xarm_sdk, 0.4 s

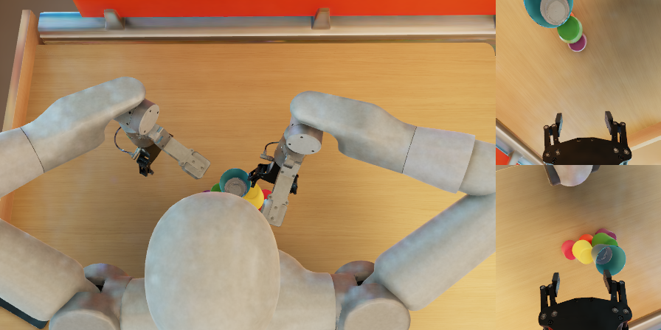R 248 -83 335, -18 19 -96, 26 95 14, 70. L 326 173 324, 0 0 -100, -86 50 0, 70. Camera 15 -26 1257, 29 -1 -96, -1 -100 0
right.set_servo_cartesian([248.3, -83.2, 334.8, 171.7, -12.9, 166.5])
right.set_gripper_position(839)
left.set_servo_cartesian([325.7, 173.4, 323.9, 179.8, -0.1, -120.1])
left.set_gripper_position(843)

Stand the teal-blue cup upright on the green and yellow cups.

right.set_servo_cartesian([246.9, -89.9, 342.5, 171.5, -12.5, 166.6])
right.set_gripper_position(850)
left.set_servo_cartesian([325.9, 173.4, 324.1, 179.8, -0.1, -120.1])
left.set_gripper_position(850)
